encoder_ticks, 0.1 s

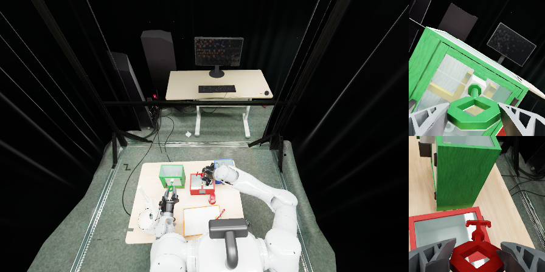R joints -36 -60 21 -97 33 46 17, 481 75 216, 40 58 -72, 91 -31 26, 42. L joints 122 -70 -94 -102 -52 -16 -13, 406 292 167, 100 -5 -1, -4 -86 51, 42. Camera -57 72 1274, 64 -1 -77, -3 -100 -1
1643,1366,2282,941,2421,2570,2238,42,3438,1250,976,892,1458,1865,1895,42

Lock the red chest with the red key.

1531,1409,2327,851,2428,2513,2122,0,3436,1262,988,896,1604,1822,1950,0
